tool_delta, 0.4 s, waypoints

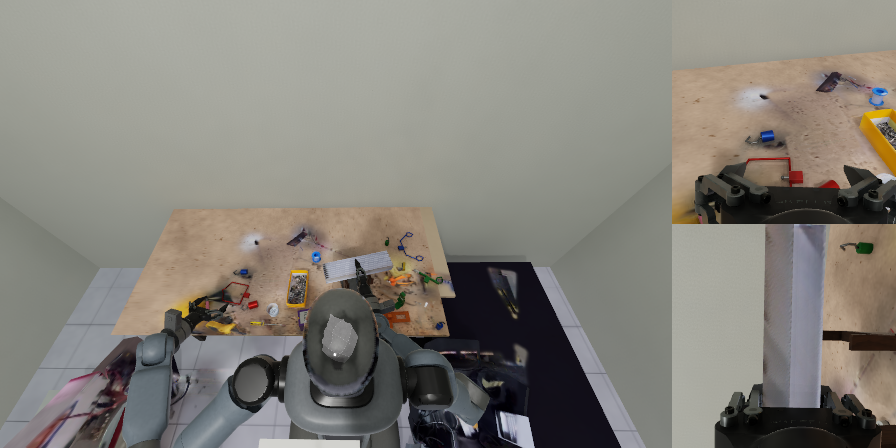R 57 1052 608, -21 14 97, 3 99 -14, 47. L -514 1059 456, 23 58 78, 96 0 -28, 103. Camera 1254, -2 78 62, 100 3 0

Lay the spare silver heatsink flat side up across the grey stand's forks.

R501511503499500500456 L500500500500500500500
